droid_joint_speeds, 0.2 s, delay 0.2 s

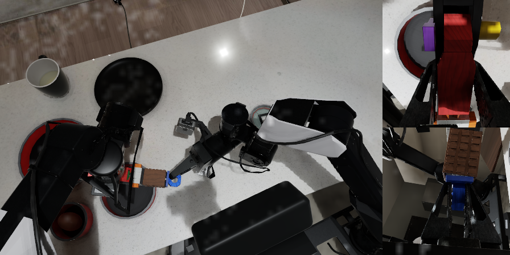R joints 36 129 -50 -86 68 76, 278 50 126, -21 97 11, 2 12 -99, 12. L joints -37 113 -109 74 26 -99, 338 177 133, 11 20 -97, 88 -48 0, 34. Camera 186 51 718, 29 -13 -95, -41 -91 0

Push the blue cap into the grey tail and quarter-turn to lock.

[0.00, -0.01, 0.01, 0.01, 0.00, 0.00, 0.76, -0.01, 0.00, 0.01, 0.00, 0.01, -0.01, 1.00]
